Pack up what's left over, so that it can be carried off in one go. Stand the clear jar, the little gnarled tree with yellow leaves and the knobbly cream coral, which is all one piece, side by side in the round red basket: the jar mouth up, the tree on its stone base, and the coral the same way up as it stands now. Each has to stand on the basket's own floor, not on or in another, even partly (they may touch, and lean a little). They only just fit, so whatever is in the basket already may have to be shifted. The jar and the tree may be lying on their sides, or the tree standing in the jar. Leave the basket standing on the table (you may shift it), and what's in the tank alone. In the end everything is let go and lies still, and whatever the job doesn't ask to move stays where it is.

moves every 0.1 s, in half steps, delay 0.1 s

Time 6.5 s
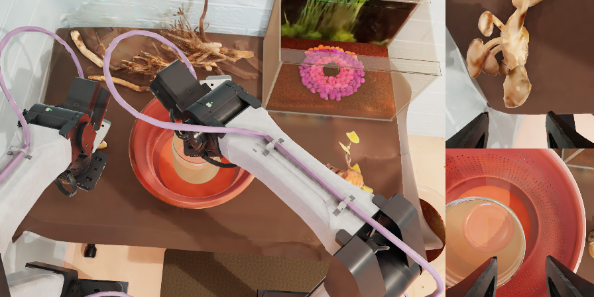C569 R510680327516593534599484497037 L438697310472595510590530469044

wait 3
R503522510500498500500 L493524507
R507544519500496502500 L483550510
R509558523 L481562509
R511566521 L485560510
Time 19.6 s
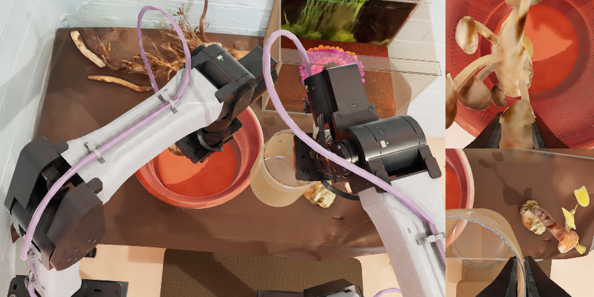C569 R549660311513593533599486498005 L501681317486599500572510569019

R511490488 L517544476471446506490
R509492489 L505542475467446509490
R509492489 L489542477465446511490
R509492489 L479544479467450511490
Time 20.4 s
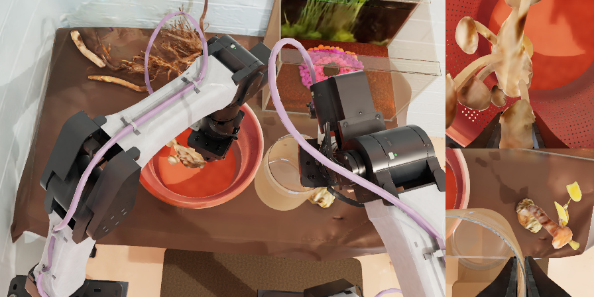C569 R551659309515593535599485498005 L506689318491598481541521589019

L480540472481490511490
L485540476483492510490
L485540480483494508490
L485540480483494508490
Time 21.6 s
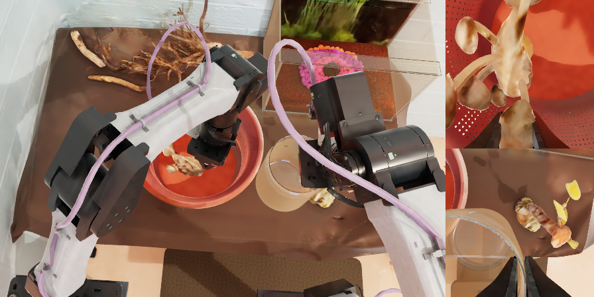C569 R551659309515593535599484498005 L505696316489597477538526589019

L490502487493498505490
L495496493
L497496496
hold
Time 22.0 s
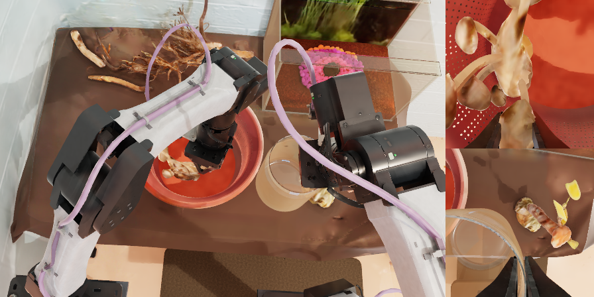C569 R551659309515593535599484498005 L504697314487595473536530588019

L502498502
L505498503
L505498503
L505498503
L505498503
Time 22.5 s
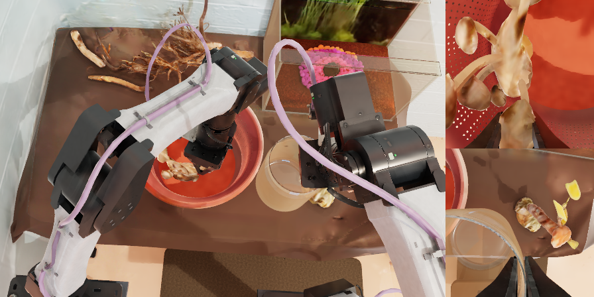C569 R551659309515593535599484498005 L504697314487595472535531588019

hold
hold
hold
hold
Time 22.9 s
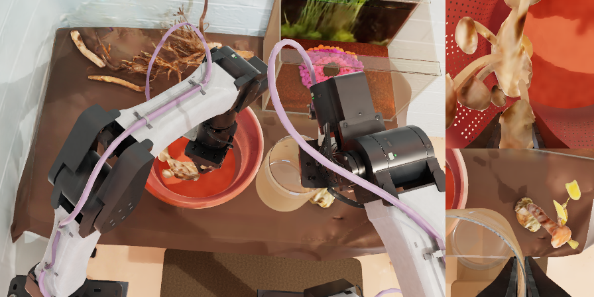C569 R551659309515593535599484498005 L504696314487595473536530588019

L498518498499504496490
L497534496501508494490
L497534496501508494490
L500534500503510494490
L507528505505508491490
L505530503503508492490
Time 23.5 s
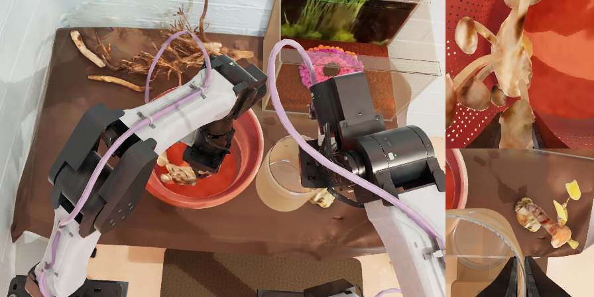C569 R551659309515593535599484498005 L503701313487595472537531587019

L500528500503506494490
L498526500503506495490
L494524499503504495490
L496518501503504495490
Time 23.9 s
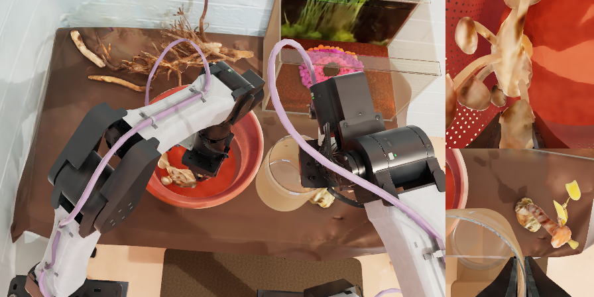C569 R551659309515593535599484498005 L503705313487595472539531587019

L496516503503504495490
L499514504503502495490
L499514504
L496510503
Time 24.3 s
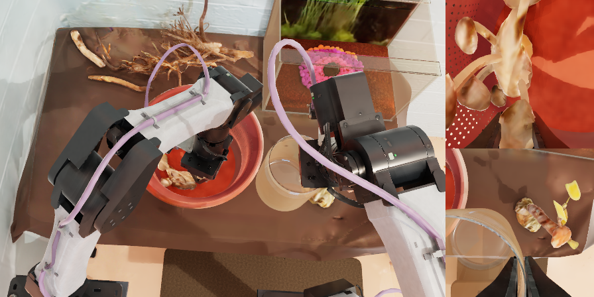C569 R551659309515593535599484498005 L502707312488595472540530587019

L496508503
L496506501
L496506501
L496506501
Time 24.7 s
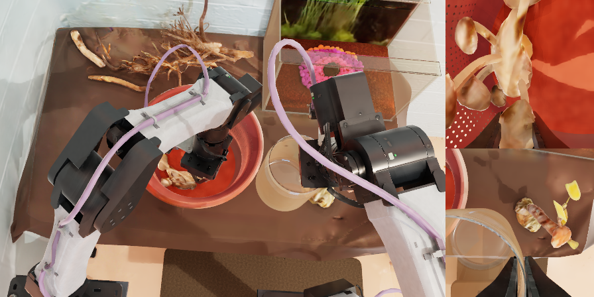C569 R551659309515593535599484498005 L502708313488595473540530587019

hold
hold
hold
hold
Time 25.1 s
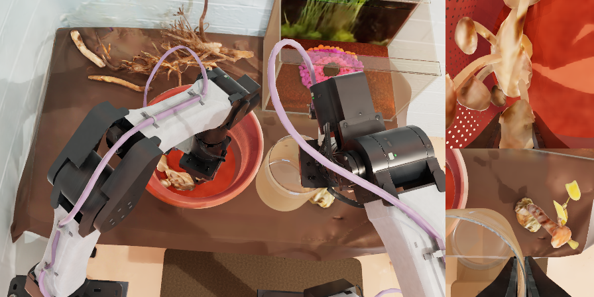C569 R551659309515593535599484498005 L502708312488595472540530586019

hold
hold
hold
L502500502502502498522
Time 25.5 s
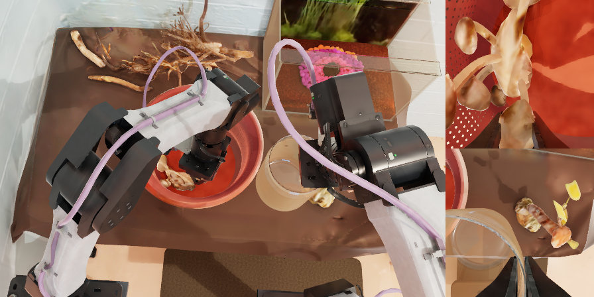C569 R551659309515593535599484498005 L502708312489595472541530586019

L502498502502502498522
L502498502502500500519
L500494502
L501470504
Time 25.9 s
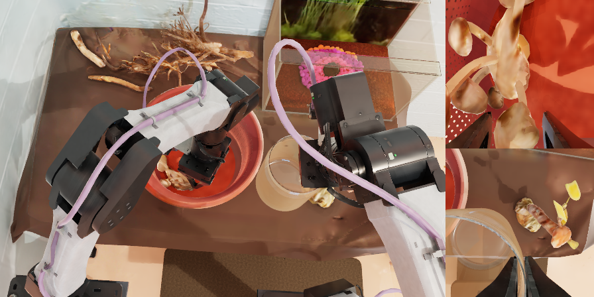C569 R551659309515593535599484498005 L502709312489596473542529586039

L503448508
L498420514504506499500
L491404519506512501500
L484414512506514503500
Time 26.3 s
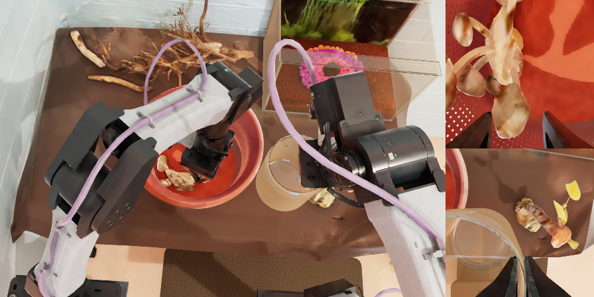C569 R551659309515593535599484498005 L503703315491596475543526586039

L465422513511524505500
L451430513515534506500
L436430519521542507500
L431428524525548507500
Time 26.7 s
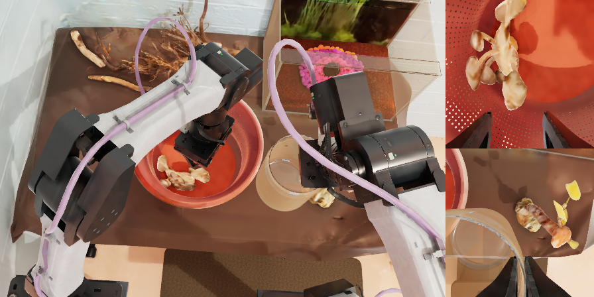C569 R551659309515593535599484498005 L500692318490598483553519583039

R484486514500498502496 L422434521525550509500
R468472529503496506496 L418440517524550511500
R466470531505498505496 L433460513517540510500
R453466539505498505496 L435462515515538510500
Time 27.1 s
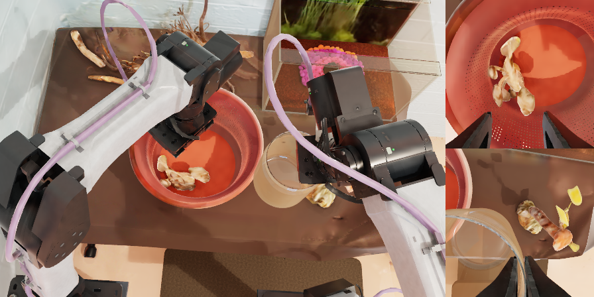C569 R549658311514592536599485500005 L489681321488599499569509572039

R445466544505498505496 L436462517517538510500
R444464548505500505496 L436462517517536510500
R442480546 L430454518519536509500
R441496542498506500496 L428450520521538509500
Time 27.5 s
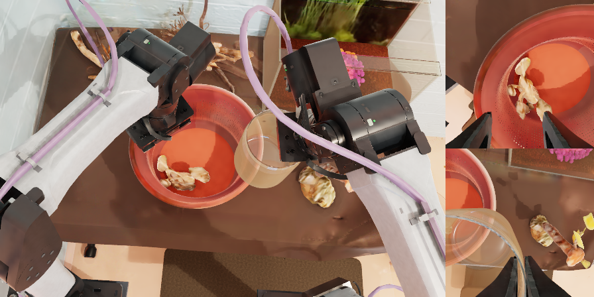C569 R540653318510592539599488503005 L479675322487599508579506561039

R441504540498506498496 L430456518519538509500
R443510542497510496496 L428456518519540509500
R445514542499510494496 L428456518521540509500
R453510539501510494496 L438462517519536509500
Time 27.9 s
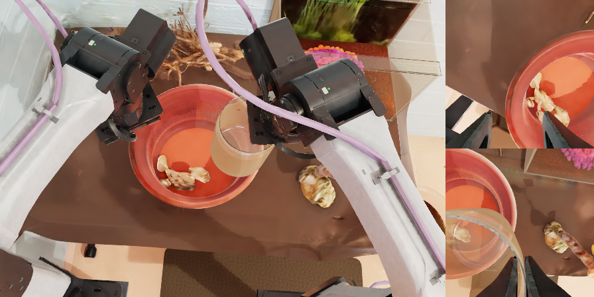C569 R530655324509593536599489503005 L466668323487597519588502548039

R451514539501510494496 L436458517521538509500
R449516541501510494496 L436456517521542509500
R458510534501510494496 L450466517517534508500
R456512536503508494496 L452464515519538507500
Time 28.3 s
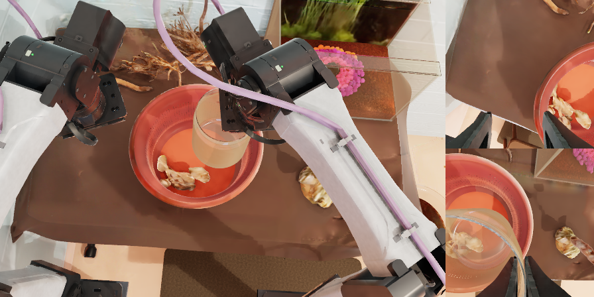C569 R521658329512593534599487501005 L454662323487595529594502535039

R456512536503508494496 L454464514519542506500
R452514537503508495496 L450462515521542503500
R452518535503506495496 L452458515525542503500
R471514524503506495496 L476470517518536502500
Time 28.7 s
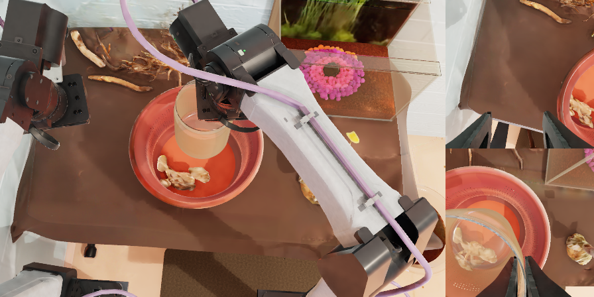C569 R513661334513593533599487500005 L443656322490592537598502521039

R477512523503504495496 L484474518516534502500
R479512523505504495496 L489476520516532502500
R479512523505504495496 L487474520516526500500
R484518516503504495496 L487472520518522500500
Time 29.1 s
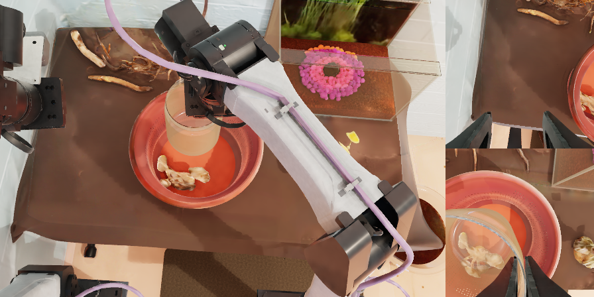C569 R509664336513593533599486499005 L438654322494591542600502509039

R490516514503504495496 L493474519518520500500
R494516513506502497496 L493474521516518500500
R497518510503502495496 L495474523516516500500
R499522506501502494496 L495474523514514500500
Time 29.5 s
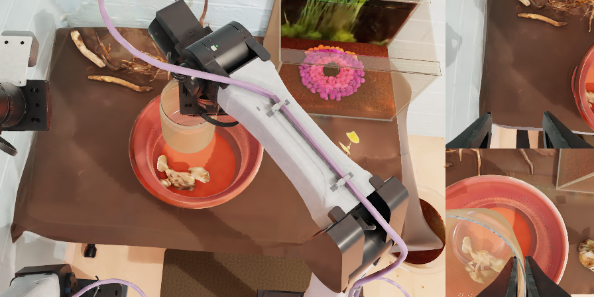C569 R508666337513593534599487498005 L434652321497589545600502502039

R501520506501502494496 L495472523514512500500
R501522504501502494496 L493468523516510500500
R503520504501502494496 L495470523514508498500
R501512504503502495496 L501474522514506498500
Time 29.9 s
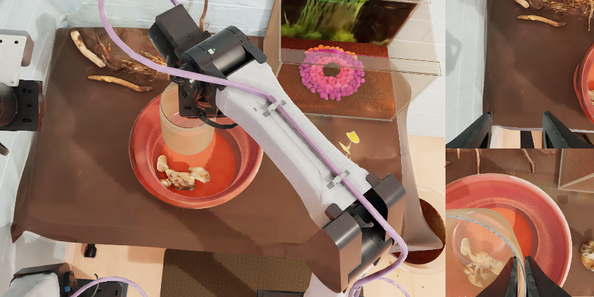C569 R507668337513593533599487498005 L433651322499589546600502498039

R501506504503502495496 L505476522512506498500
R503504504503502495496 L505478522510504499500
R502502502503502495496 L503478522512504500500
R502502502501502494496 L503480522510504501500
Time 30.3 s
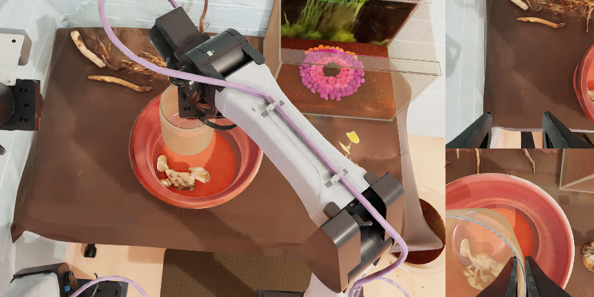C569 R507669338513593534599487498005 L432650322500588547600502497039

L503486520510502499500
L502488516508502499500
L502494514
L501496508
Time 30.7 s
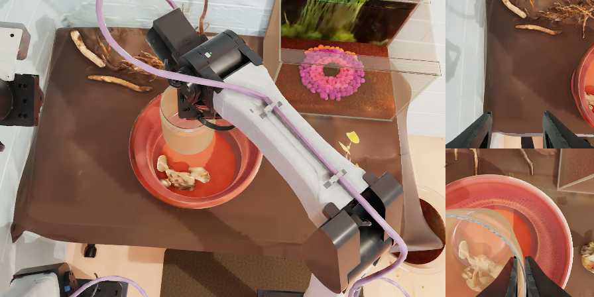C569 R507669338515593535599485497005 L433649324500586551600502496039

L499500504
hold
hold
hold
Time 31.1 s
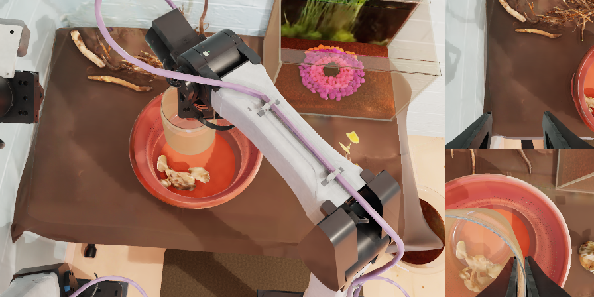C569 R508670338516593534599484497005 L433648325501586552600502496039

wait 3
R504518501498500502496
R510536501497500505496
R512560500495500505496
R510570501495498505496
